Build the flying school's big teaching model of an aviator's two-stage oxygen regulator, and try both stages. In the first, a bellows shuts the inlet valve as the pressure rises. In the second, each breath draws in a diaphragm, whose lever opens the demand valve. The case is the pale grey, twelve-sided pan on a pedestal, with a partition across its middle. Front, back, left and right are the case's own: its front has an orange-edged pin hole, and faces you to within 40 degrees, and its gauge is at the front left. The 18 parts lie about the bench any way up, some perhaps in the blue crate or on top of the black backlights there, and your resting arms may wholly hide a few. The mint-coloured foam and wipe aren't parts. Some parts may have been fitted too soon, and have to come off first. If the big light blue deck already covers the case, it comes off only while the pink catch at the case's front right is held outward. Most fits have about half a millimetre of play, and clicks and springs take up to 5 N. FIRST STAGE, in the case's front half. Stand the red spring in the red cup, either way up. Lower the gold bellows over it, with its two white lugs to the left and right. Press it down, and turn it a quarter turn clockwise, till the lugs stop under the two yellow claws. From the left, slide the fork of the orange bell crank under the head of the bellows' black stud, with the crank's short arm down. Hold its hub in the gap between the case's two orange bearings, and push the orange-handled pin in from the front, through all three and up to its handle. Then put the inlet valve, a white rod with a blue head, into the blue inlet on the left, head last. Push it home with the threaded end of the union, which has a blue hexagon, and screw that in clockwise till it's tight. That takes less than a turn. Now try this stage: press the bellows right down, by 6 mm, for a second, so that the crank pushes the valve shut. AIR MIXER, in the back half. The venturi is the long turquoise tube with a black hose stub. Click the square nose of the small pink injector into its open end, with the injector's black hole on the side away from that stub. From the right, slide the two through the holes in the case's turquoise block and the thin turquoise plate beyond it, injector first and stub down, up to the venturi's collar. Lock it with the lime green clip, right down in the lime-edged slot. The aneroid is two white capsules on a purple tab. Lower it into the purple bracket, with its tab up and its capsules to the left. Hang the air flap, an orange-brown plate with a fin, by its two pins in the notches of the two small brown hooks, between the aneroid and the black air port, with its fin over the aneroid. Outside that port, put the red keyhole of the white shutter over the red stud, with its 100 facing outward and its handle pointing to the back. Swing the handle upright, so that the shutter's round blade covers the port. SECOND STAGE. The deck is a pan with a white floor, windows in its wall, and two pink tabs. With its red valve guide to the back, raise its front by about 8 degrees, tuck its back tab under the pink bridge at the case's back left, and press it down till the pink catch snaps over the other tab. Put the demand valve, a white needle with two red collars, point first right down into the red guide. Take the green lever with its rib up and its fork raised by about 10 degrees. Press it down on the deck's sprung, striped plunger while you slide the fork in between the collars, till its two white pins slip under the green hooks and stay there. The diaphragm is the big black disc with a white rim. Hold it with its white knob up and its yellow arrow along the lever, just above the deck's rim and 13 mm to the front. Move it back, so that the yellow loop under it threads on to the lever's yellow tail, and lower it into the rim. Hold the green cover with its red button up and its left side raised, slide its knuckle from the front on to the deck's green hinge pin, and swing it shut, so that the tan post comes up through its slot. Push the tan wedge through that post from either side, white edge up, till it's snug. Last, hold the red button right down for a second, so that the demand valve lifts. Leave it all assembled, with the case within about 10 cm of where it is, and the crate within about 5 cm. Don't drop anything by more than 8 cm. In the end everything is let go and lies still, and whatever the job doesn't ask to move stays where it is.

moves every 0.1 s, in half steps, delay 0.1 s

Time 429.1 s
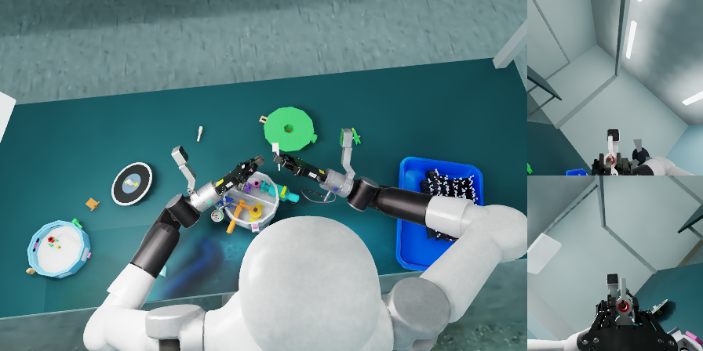C569 R503743357410472534501575566024e619719300 L494741354583463542505430429018e405752257

R495544530476520489490 L527482477524512511508
R493544530476520489490e498516496 L535480474527514515500
R491544530476520489490e498520496 L537474472529516515500
R491540528478518489490 L539472470531518515500
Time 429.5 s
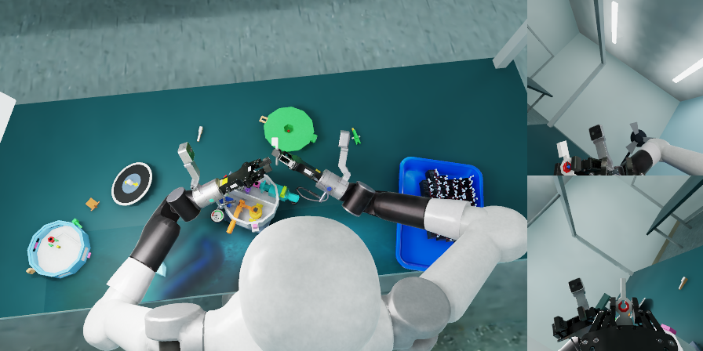C569 R502752365415487551518584552024e618720300 L499738349589465528504444417027e405751261

R493532522482514491490 L539474470533516516500
R493522516488510493490 L535476470533516516500
R494508508494506498490e498516494 L533480470531518515500
R496500500e502518490 L533482472531516515500
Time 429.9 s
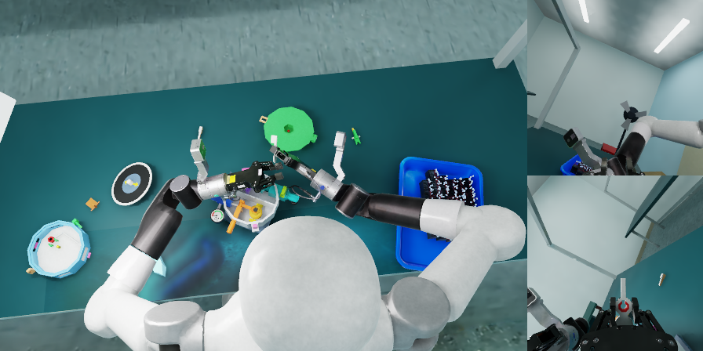C569 R501758370421498561528587540024e617722300 L506733342595471509498465406028e405749267

R500504496 L529486473533516516500
R502504498 L527488471533516516500
L525490475531514515500
R500504498 L523494475531516515500
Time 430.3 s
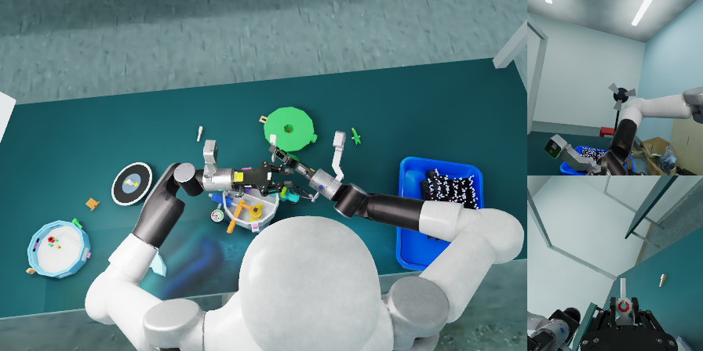C569 R501758370421498561528588539024e617724299 L512731336598483493490487401028e406746274

Re504512490 L519496477533516516500
Re505514488 L517498479533514516500
L515500481533514516500
L515498483533516516500
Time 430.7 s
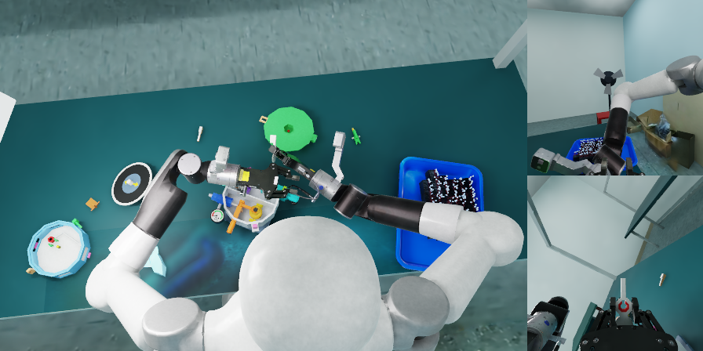C569 R501759369421498561528588539024e617725298 L515731331598498480480509403028e407742281

L513498487533516518500
L508498490531514517500e494454538
L506498494531514515500e492448536
L502502500533512518500
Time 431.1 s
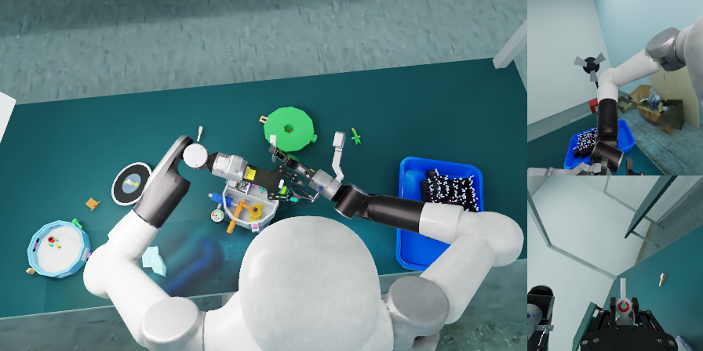C569 R501759369421498561528588539024e617725298 L517731328594515470467529410028e407736288

L500502502533512518500
Re502510490 L500498502533514518500
Re502512490 L498498506533514518500e499440532
L498500510533512518500e495434530
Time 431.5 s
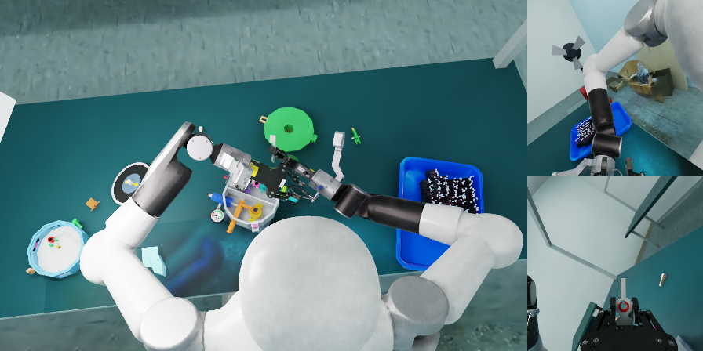C569 R501759369421498561528588539024e618726297 L517732328588535467454544423028e408728293

L491502518533510520500
L491500520533512518500
L491498522533514518500
L491500524533512518500e503434520
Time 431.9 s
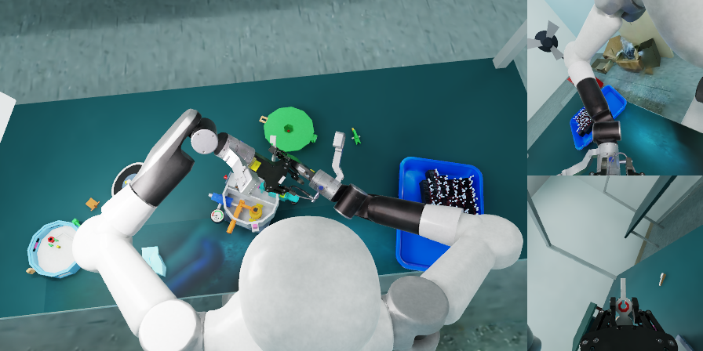C569 R501759369421498561528588539024e618727297 L515732332579553471441554440028e408717298

L491500528533512518500e501428516
L482500533533510520500
L484500535533510520500
L484500537533510520500
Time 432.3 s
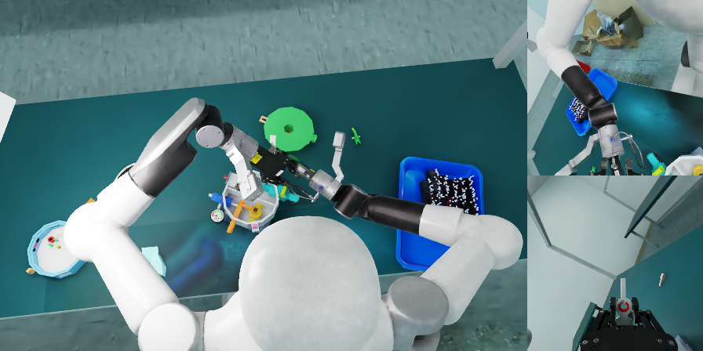C569 R501759369421498561528588539024e618727297 L512733338569570479429558459028e409706302

L484502539533510520500e506440506
L482506539533510520500e504436504
Re502508492 L476508545535510520500
Re502508492 L480508545533510520500
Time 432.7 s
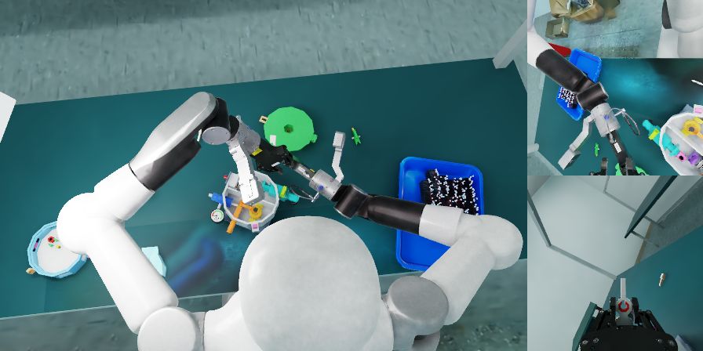C569 R501759369421498561528588539024e618727297 L509734345558581491420555477028e410697303

L482512547531510519500e510458502
L482512547531510519500e506454498
L476516553533508522500
L478518551533508520500
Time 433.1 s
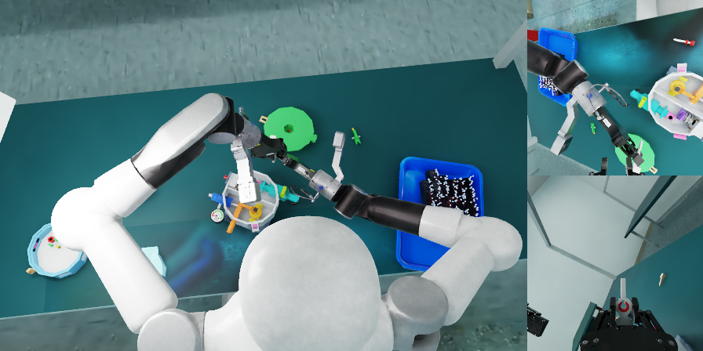C569 R501759369421498561528588539024e618728296 L503737356544589510411545498028e412690303

L480520549531508517500e504474498
L480520549531510519500e504472496
L480522547529508519500
L490524536521506513500
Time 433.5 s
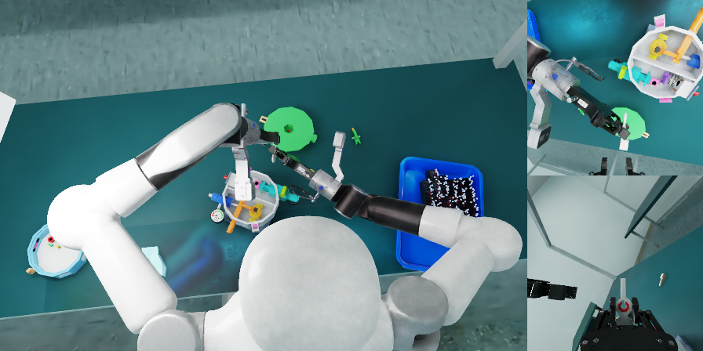C569 R501759369421498561528588539024e618728296 L499740368533590530406530512028e413687303

L493522526516504509500
L497516516508504506500
L504516508e508492504
L506518510e508494504
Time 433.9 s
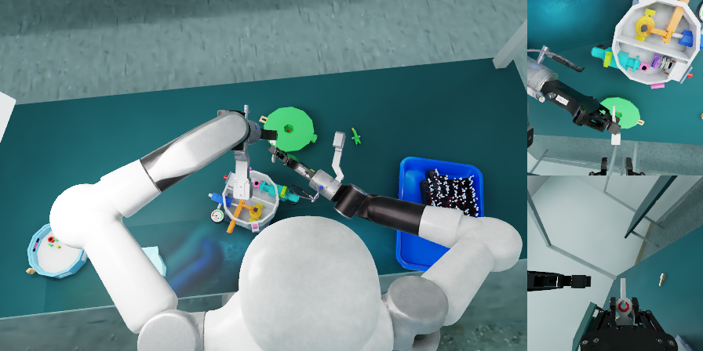C569 R501759369421498561528588539024e618728296 L497744373529588537404523518028e414688304

L502514510504500502500
L504514508
L506516504
L506516506
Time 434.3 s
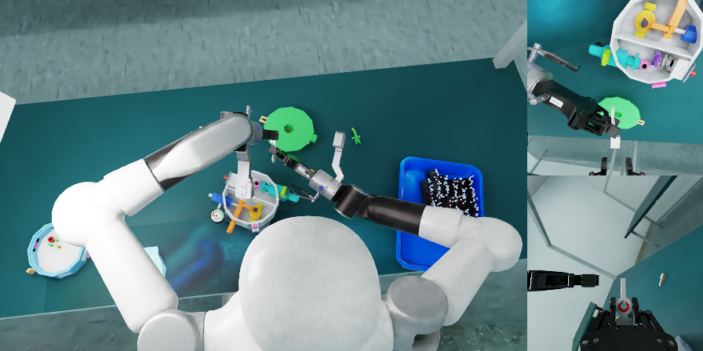C569 R501759369421498561528588539024e618728296 L498747374528588539404522518028e415687305

L504514508
L502510504
L502506502
hold
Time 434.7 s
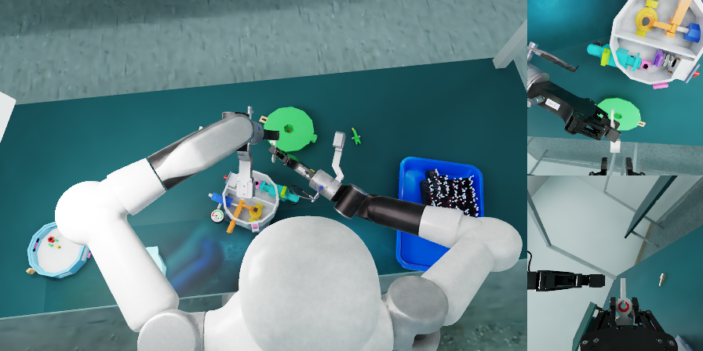C569 R501759369421498561528588539024e618728296 L498749375528588539404522518028e416689306

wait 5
L506514506
L510526508502500500500
L508524504
L506520504
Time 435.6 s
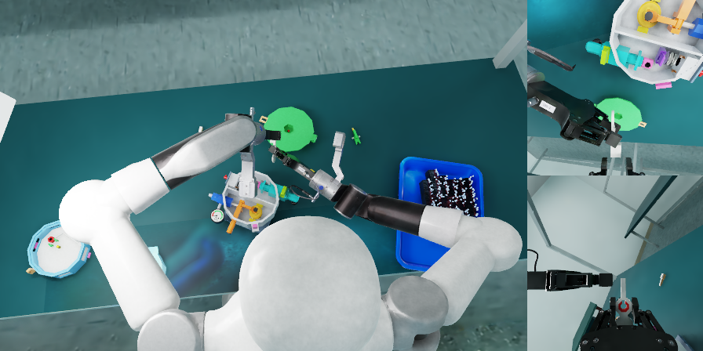C569 R501759369421498561528588539024e618728296 L500752377528588539404522519028e417690306

L506516506
L506516504500500502500
L504510504
L502510504
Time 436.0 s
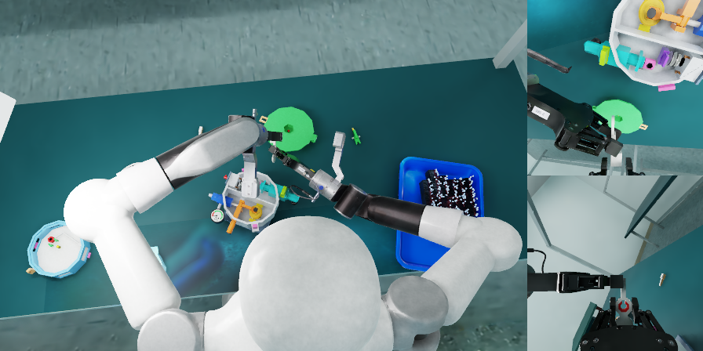C569 R501759369421498561528588539024e618728296 L501755378527588540404521519028e418691308

L502512506
L504514504
L504512504
L502506502500500500472
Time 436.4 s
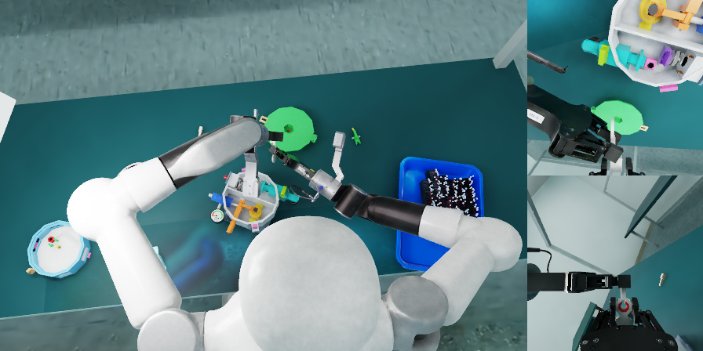C569 R501759369421498561528588539024e618728296 L501758379527588540404521519028e419692308

L500502500500500500472
L500500500500500500485
L500500500500500500485
L500500500500500500485
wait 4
R500500500500500500514
R500500500500500500511
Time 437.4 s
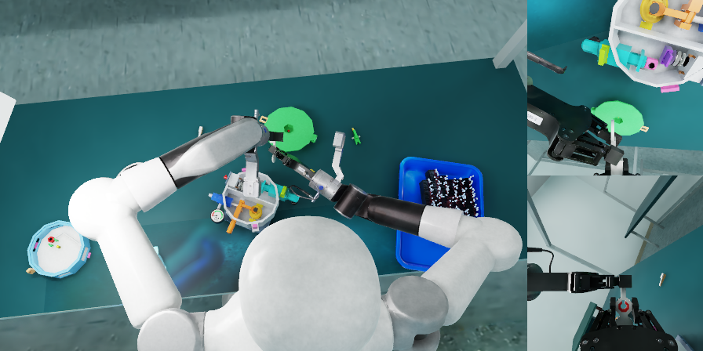C569 R501759369421498561528588539024e618728296 L502758379527588540404521519016e420693308

R500500500500500500509
hold
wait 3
R515500489
R527500479
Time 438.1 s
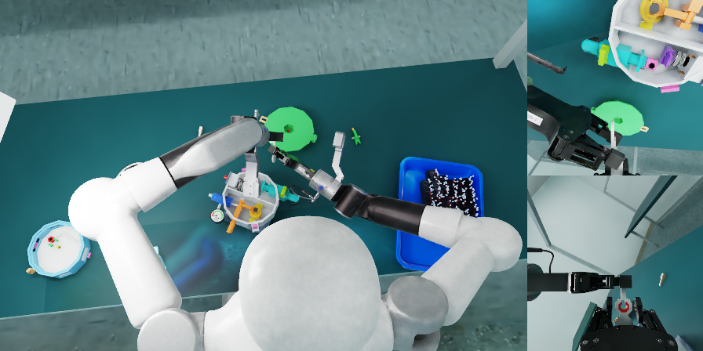C569 R501759369421498561528588539034e618728295 L502758379527588540404521519016e420693308

R527502477
R515502485
R511500486
R511500486
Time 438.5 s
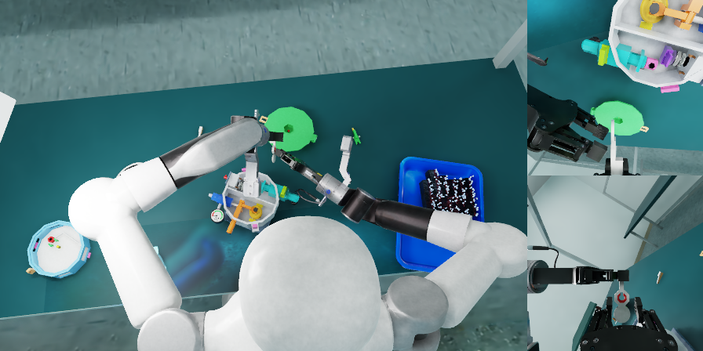C569 R506759366421498561528588539034e622726292 L502758379527588540404521519016e420693308

R511502486
R511500486
R511500486
R511500486
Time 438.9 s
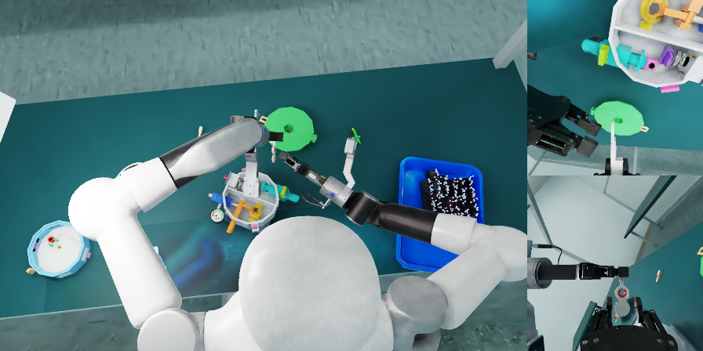C569 R509759364421498561528588539034e624725290 L502758379527588540404521519016e420693308

R509502488
R504500492
R498500494
R496500496
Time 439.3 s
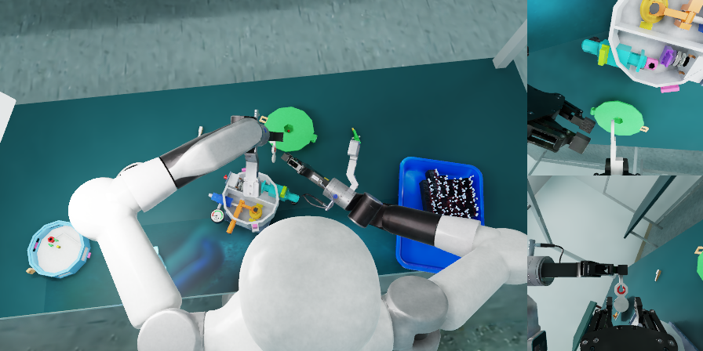C569 R510759363421498561528588539034e625724289 L502758379527588540404521519016e420693308

R496500496
R496500496
R498500496
R498500496
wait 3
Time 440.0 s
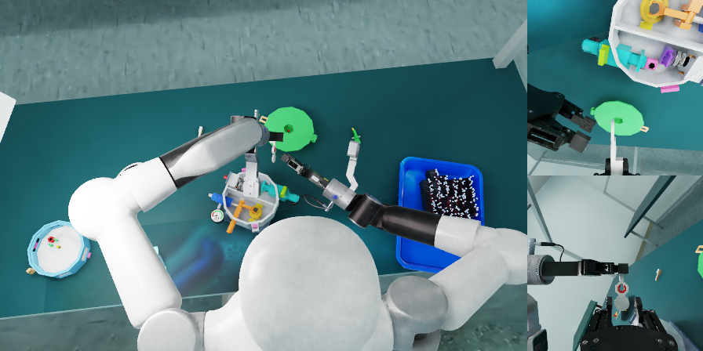C569 R510759363421498561528588539034e625724289 L502758379527588540404521519016e419693308

hold
R498504496496492498500 L480512497496504504490
R498508490490486498500 L462524496492506508490
R504508494488486495500 L444534495490506510490
R504510492486482495500 L438540493487506511490
R504508494488484495500 L442538495487506511490
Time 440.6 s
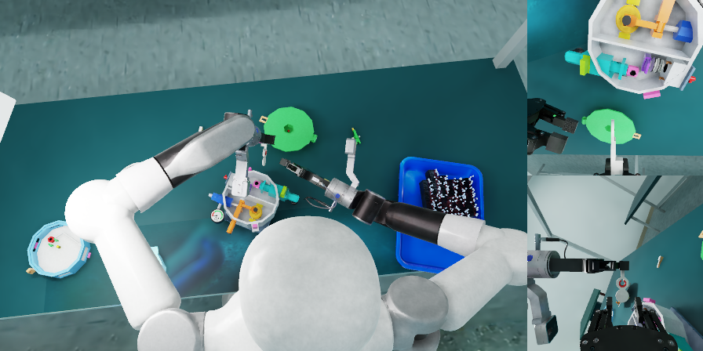C569 R509761359414504552525590535034e626722288 L494763378524591533404517522016e418693307

R506508496490486496500 L444536493485506511490
R504510492488482495500 L440540493485506511490
R504510494486482495500 L438540493485506511490
R504508494486482495500 L438542491485506511490
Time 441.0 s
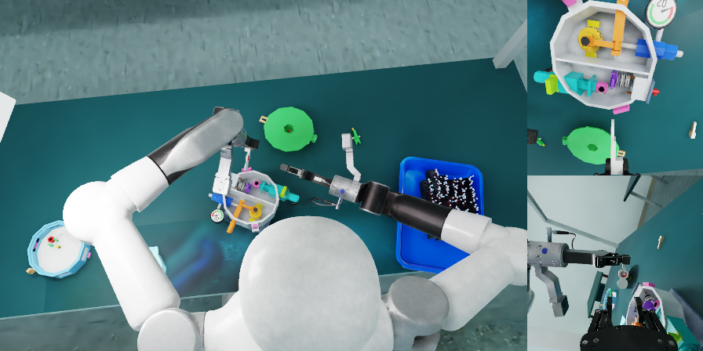C569 R509764356408511539524593529034e626720289 L482770377517596523404511526016e417694307

R502508492486482495500e498504502 L438542493485508511490
R500508492488482495500e496508504 L438542491485508511490
R500508492488484495500 L440540491485506511490
R500508492486484495500 L442540491485506511490
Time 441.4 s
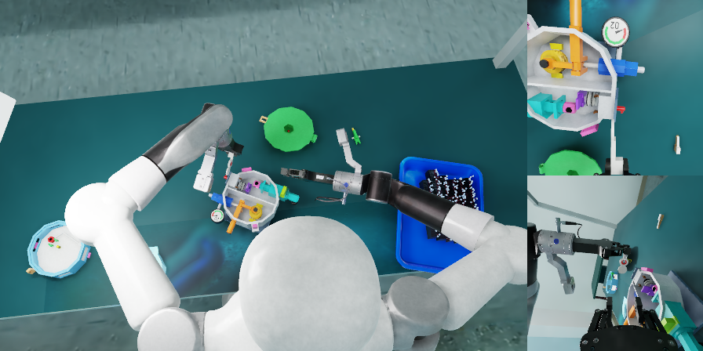C569 R509766353405518524523595522034e626720290 L469778375510599512405506531016e417696307

R500504496488484497500 L446538491487506511490e512500507
R500502500494490498500 L468526493492504508490e512488507
R500504500496492498500 L480522493494504508490
R500504498494492498500 L486528491494504506490
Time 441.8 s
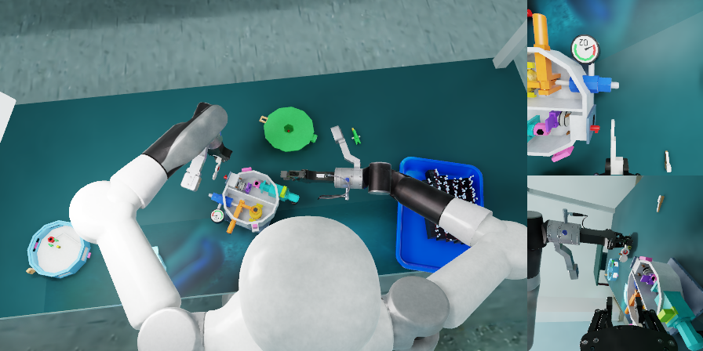C569 R509767351403521513523596517034e624720292 L460785374503600504406501535016e419697308

R500504498494492498500 L489534487492504506490
R500502500496494498500 L490526490494504504490e518488509
Re498512498 L502512494
Re500512494 L508504494
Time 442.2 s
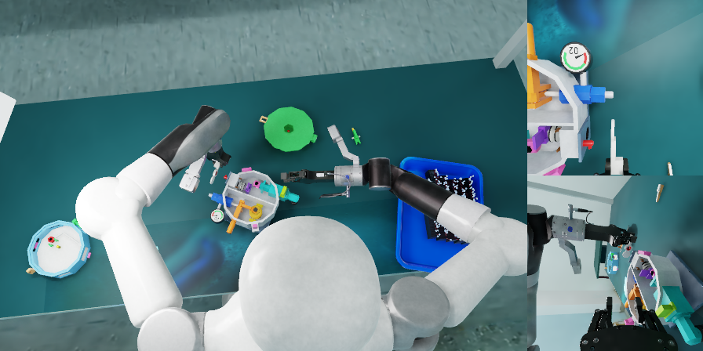C569 R509768350403523507524596515034e623720294 L458790372501600500407501537016e421697310

L514504493
L512506493e518476507
L512506493e522470507
L510502496
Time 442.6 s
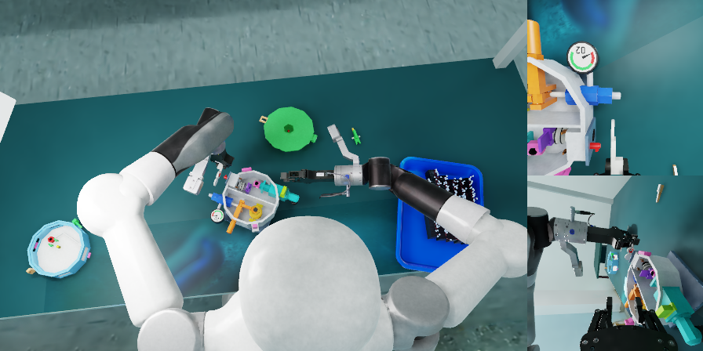C569 R509768351403523507524596515034e623721293 L461791371501600500407501537016e423694310

L508502496
L502502496
Le506490502
Le506490502
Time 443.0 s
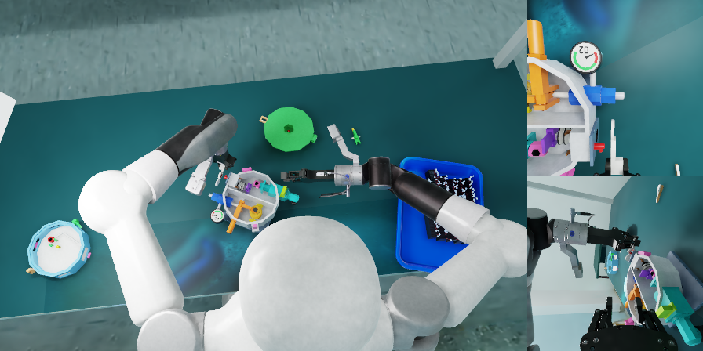C569 R509768351403523507524596515034e623721293 L462792370500600500407500537016e425692311

hold
hold
hold
hold
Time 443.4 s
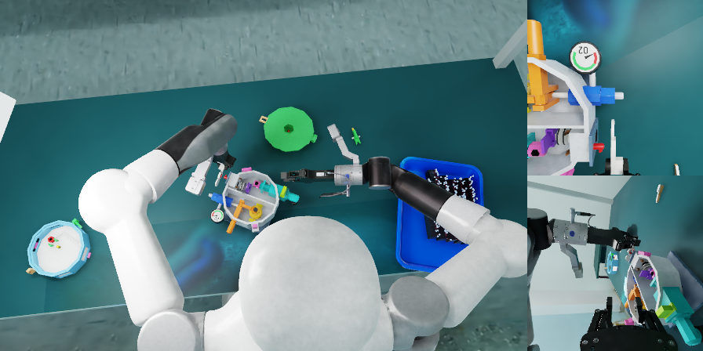C569 R509768351403523507524596515034e623722293 L462792370500600500407500538016e426691311

hold
hold
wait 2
L508500498
L514500497500500496490
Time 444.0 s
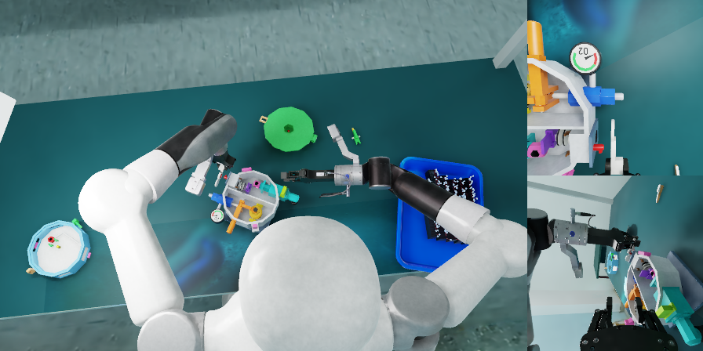C569 R509768351403523507524596515034e623722293 L462792370500600500407500537016e426691311

L510500498
L510500498
L512500497e512484503
L512500497e512484503
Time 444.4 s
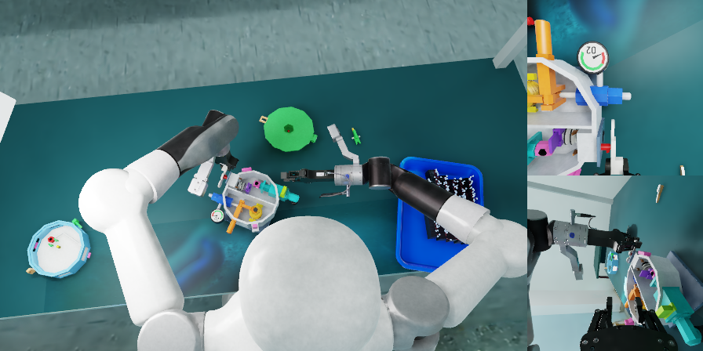C569 R509768351403523507524596515034e623722293 L464792369502600500407502537016e426691311

L512498495
L516500495
L510500496
L508500496
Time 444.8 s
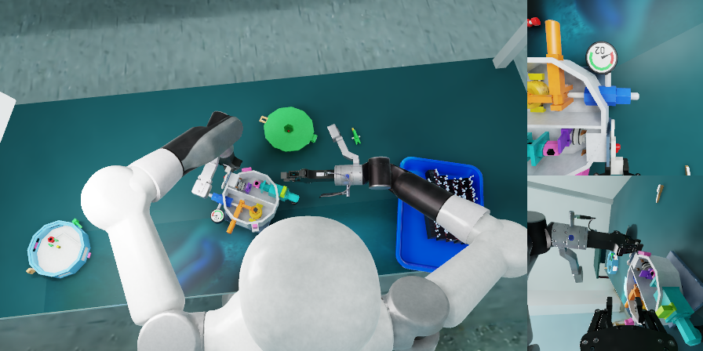C569 R509768351403523507524596515034e623722293 L467792368502600500407502537016e428689312

L506500498
L504500498
L504500498
L504500498
L504500498
L504500498
L504500498
L504500498
L500500500
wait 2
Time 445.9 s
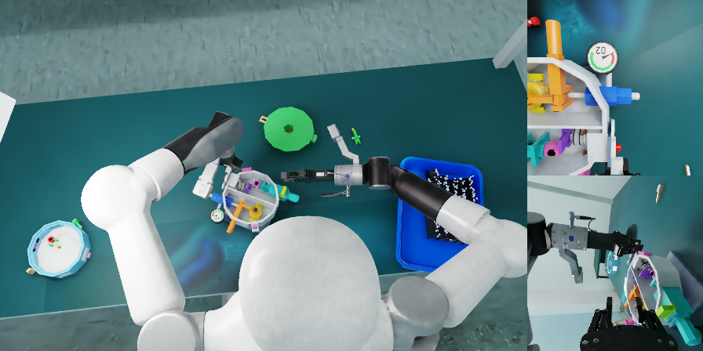C569 R509768351403523507524596515034e623722293 L467792368501600500407501537016e428688312

hold
L502494500514500493490
L502490502527498487490
L502486500531498485490
L502486500533500486490
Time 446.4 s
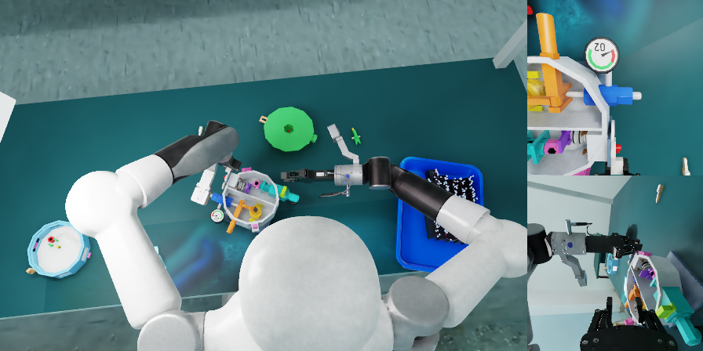C569 R509768351403523507524596515034e623722293 L467791369507599513407502537016e420687308

L500486498533500486490
L500486498533500486490
L500486498533500486490e438524455
L500486496533498488490e442530453
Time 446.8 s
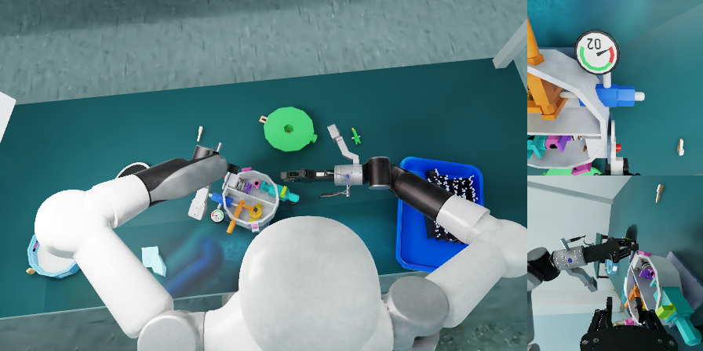C569 R509768351403523507524596515034e623722293 L467788369516593534408502538016e409686300

L500486496531498485490
L500488496531500485490
L498488494533500486490
L498488494533500486490
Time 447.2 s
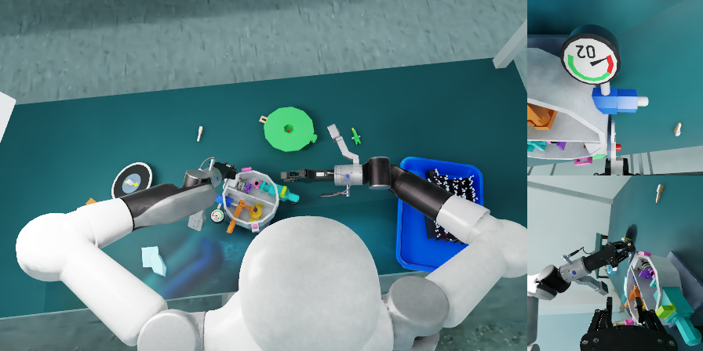C569 R509768351403523507524596515034e623722293 L467786368525578557408501538016e398693290

L498488494533498486490
L498488492533498488490e472542461
L498494494518500493490e481530473
hold
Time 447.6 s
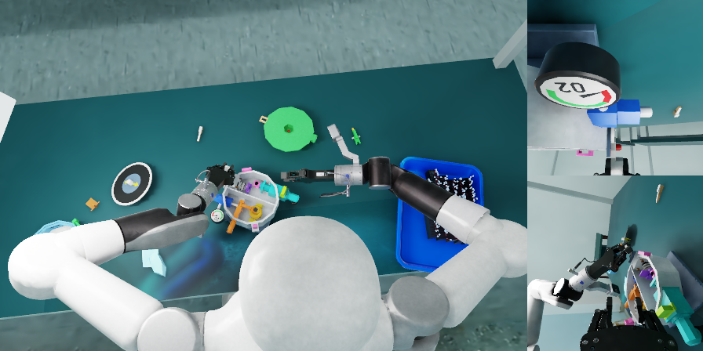C569 R509768351403523507524596515034e623722293 L467784367531561573408501539016e392699283

hold
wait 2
L502498500500500500514
L502498500500500500510
L500500500500500500507
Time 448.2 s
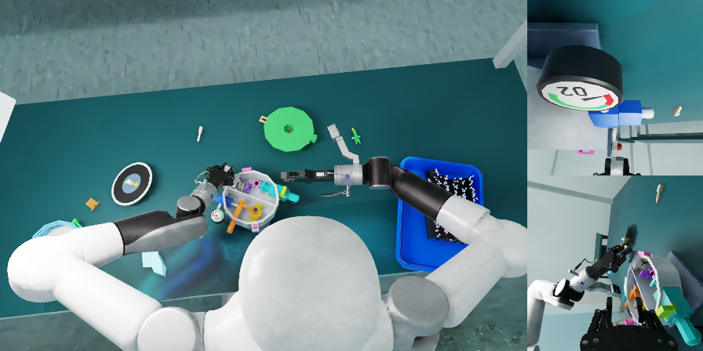C569 R509768351403523507524596515034e623722293 L467783367532560573408501539021e391700282

L496500502
L496500502
L496500502
hold
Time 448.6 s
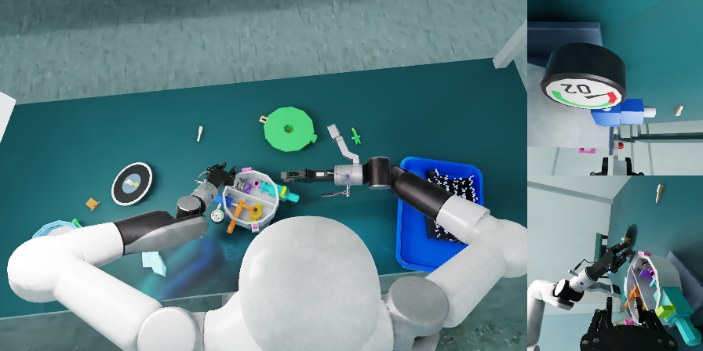C569 R509768351403523507524596515034e623722293 L467783367532560573408501539025e391699282

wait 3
L493488486
L487476469
L486454467498500498500
L485438473496498496500
L485444487487496483500
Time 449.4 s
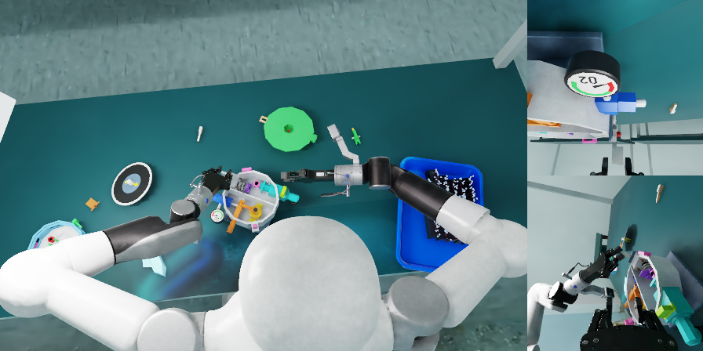C569 R509768351403523507524596515034e623722293 L464777361532562572408502538025e387698275

L486458495479496473500e480500447
L478466503477496473500e486504457
L478472501477494475500
L478472503477494475500
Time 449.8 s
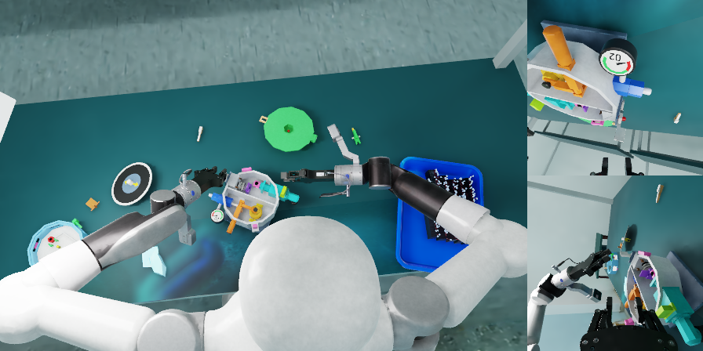C569 R509768351403523507524596515034e623722293 L461770358542567562409525534025e384696265

L480472503477496473500
L476472505477494475500
L478474503475494475500
L478474501475494473500
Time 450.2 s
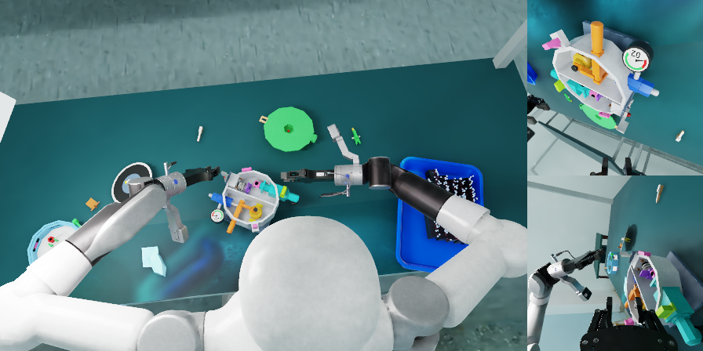C569 R509768351403523507524596515034e623722293 L458766357554568550416549524025e383696261

L476474501477494473500
L474476501477494473500
L474478501477492473500
L470482501479490473500
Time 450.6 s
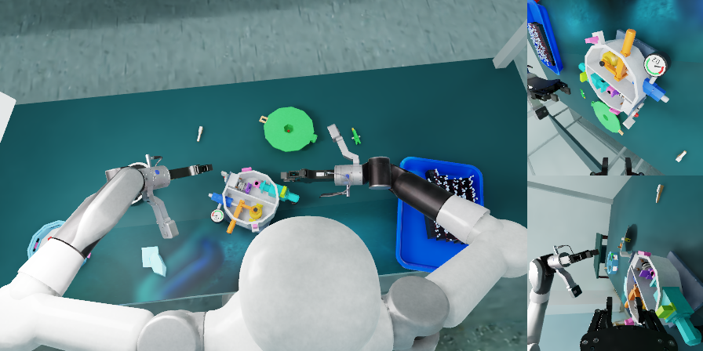C569 R509768351403523507524596515034e623722293 L454761356565565540426567511025e383696261

L468484499479490473500
L466488496479488471500
L466490496479488471500
L462494492479488473500
